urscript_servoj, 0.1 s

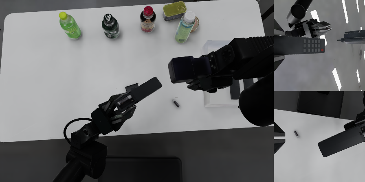R joints -74 -51 75 -116 -6 54 79, 438 -148 301, -4 24 -97, 98 18 0, 5. L joints -2 18 -38 -74 -139 58 42, 386 40 279, 46 -68 57, 82 57 1, 38. Camera 304 1 853, 20 2 -98, 1 -100 -2
servoj([-1.2991, -0.8907, 1.3141, -2.0238, -0.1086, 0.9341, 1.3828]) # right
rq_move(242) # right
servoj([-0.0378, 0.3124, -0.6572, -1.2862, -2.4318, 1.0090, 0.7252]) # left
rq_move(165) # left

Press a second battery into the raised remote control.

servoj([-1.1521, -0.9093, 1.2416, -2.0745, -0.1535, 1.2652, 1.1821]) # right
rq_move(227) # right
rq_move(203) # left
